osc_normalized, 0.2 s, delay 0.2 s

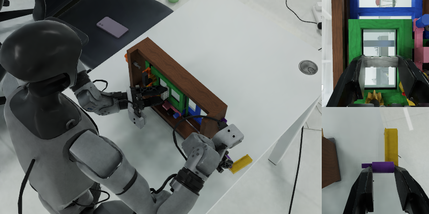R 288 -279 83, 51 -23 -83, -25 -96 12, 28. L 316 -23 109, 82 -58 1, 1 0 -100, 42. Camera -168 -475 1054, 40 38 -84, 69 -72 0

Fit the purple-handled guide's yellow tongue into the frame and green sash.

[0.047, -0.066, 0.061, -0.166, -0.061, 0.010, 1.00, 0.000, 0.000, 0.000, 0.000, 0.000, 0.000, 1.00]
